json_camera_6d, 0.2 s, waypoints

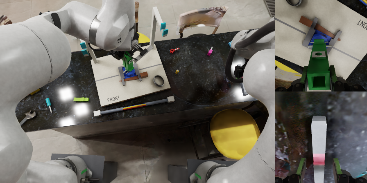R 525 -61 963, 3 56 83, 100 -6 1, 45. L -48 -155 817, 2 33 94, -70 68 -22, 33. Camera 917, -1 -32 -95
{"right": {"position": [0.525, -0.061, 0.963], "rotation": [-0.049, -0.828, 0.558, 0.998, -0.055, 0.007], "gripper": 0.045}, "left": {"position": [-0.048, -0.155, 0.817], "rotation": [0.712, 0.658, -0.243, -0.702, 0.678, -0.219], "gripper": 0.033}}

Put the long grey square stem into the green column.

{"right": {"position": [0.525, -0.061, 0.963], "rotation": [-0.050, -0.829, 0.557, 0.998, -0.055, 0.007], "gripper": 0.005}, "left": {"position": [-0.048, -0.155, 0.817], "rotation": [0.712, 0.658, -0.243, -0.702, 0.678, -0.219], "gripper": 0.000}}
